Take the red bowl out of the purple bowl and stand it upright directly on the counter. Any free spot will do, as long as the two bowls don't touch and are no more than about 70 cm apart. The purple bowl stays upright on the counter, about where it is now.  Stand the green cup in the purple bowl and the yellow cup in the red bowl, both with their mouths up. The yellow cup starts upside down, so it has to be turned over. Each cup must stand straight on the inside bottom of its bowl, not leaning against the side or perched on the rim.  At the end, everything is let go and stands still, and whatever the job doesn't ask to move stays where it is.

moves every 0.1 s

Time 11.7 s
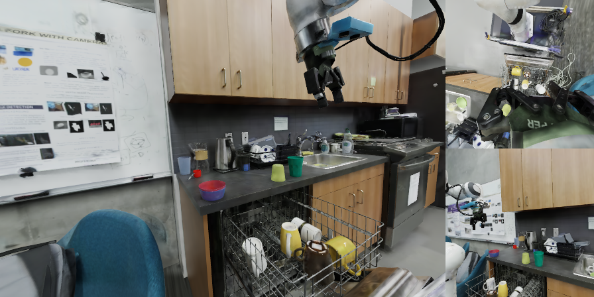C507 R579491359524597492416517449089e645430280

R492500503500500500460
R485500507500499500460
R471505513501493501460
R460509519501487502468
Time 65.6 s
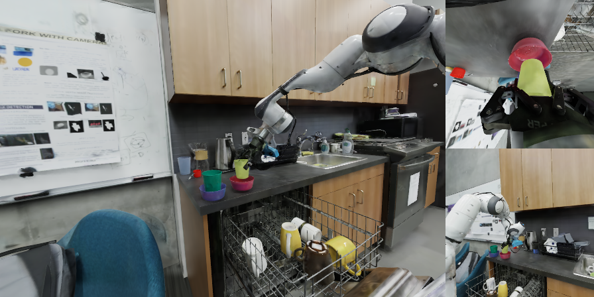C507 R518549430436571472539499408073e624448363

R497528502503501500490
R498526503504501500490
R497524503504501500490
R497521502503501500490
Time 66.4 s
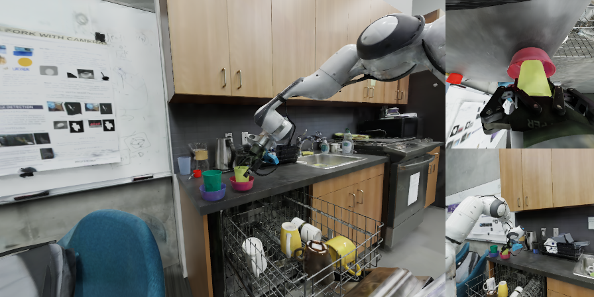C507 R517557430436571472539500408073e623452366

R498516502503501500490
R498513502503501500490
R498510502503502499490
R498508502503502499490
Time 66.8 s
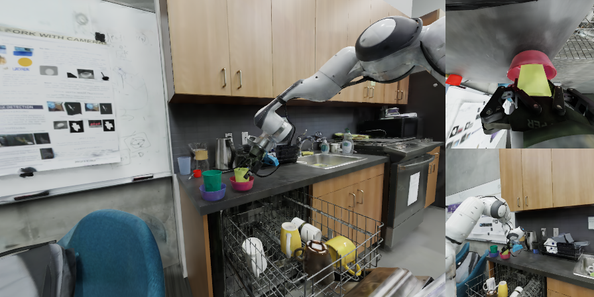C507 R517559430435571473539501408073e623453367

R498507502
R498506500
R499504500
R500502500
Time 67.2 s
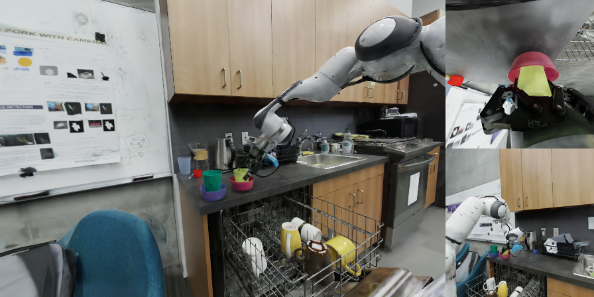C507 R517560431436572475538502408073e622453367

hold
hold
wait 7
R501501500499500500516
R501501500499500500516
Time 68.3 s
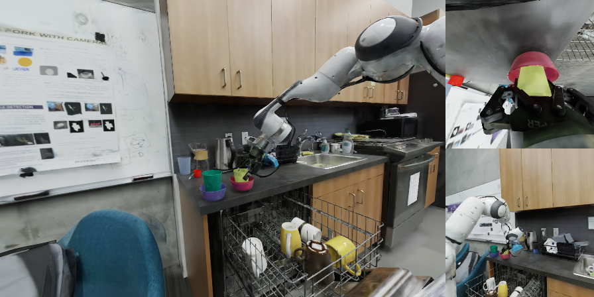C507 R517560431436573476538502407073e622453367

R501501500499499500516
R500500500500499500510
R499497501
R498496502
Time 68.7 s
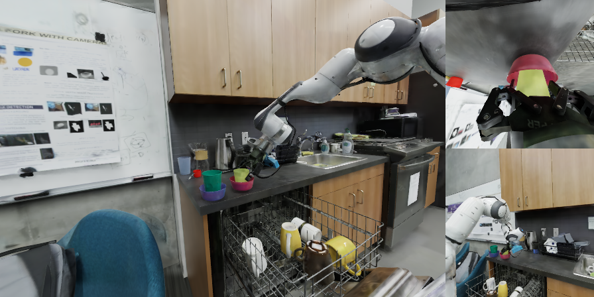C507 R517562430436572475538502408089e622453367

R498495502
R498495502
R498496501
R499497500
hold
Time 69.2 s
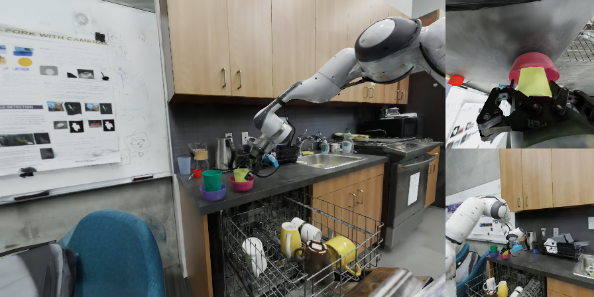C507 R517561431435572476538503408089e622453367

hold
R504494500
R507489501
R512480502
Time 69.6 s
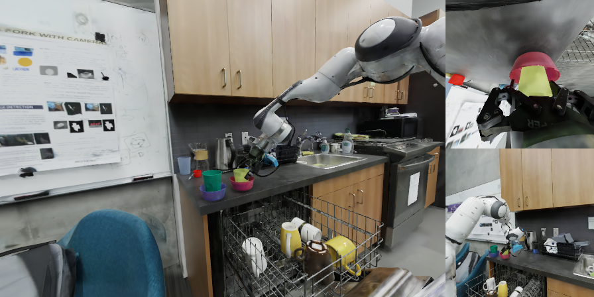C507 R517560432435572476538503408089e623452367

R517473503
R522466504
R525461505
R528456505
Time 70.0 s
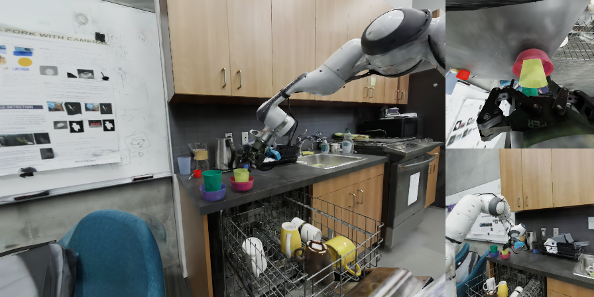C507 R522551434435572476539504408089e625449364

R529453505
R522466502
R514479499
R506492496497501499500
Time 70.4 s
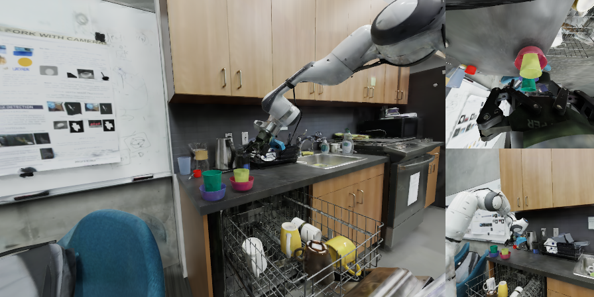C507 R528540436435572476539504408089e628444360

R503500494497501499500
R502502495
R502502497
R502500498
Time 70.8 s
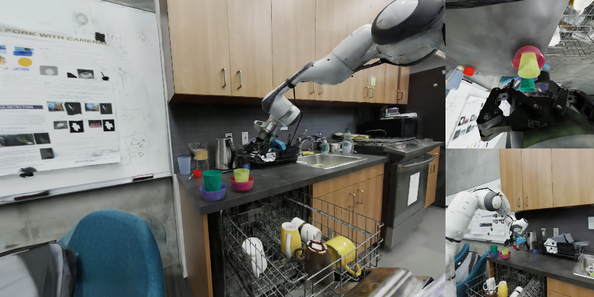C507 R528541435436572475539502408089e628444359

hold
hold
hold
hold
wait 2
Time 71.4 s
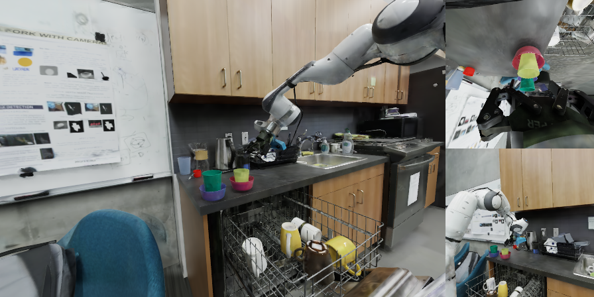C507 R528541435436573475538502408089e628444359

hold
hold
hold
hold
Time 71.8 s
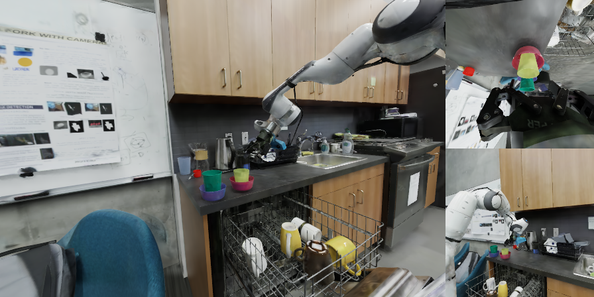C507 R528541435436573475539502408089e628444359

hold
hold
hold
hold
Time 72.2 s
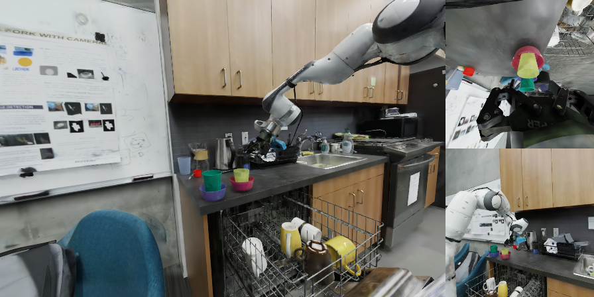C507 R528541435436573475539502408089e628444359

hold
hold
hold
hold
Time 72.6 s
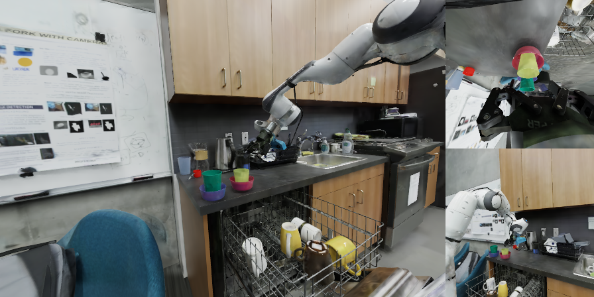C507 R528541435436573475538502408089e628444359

done
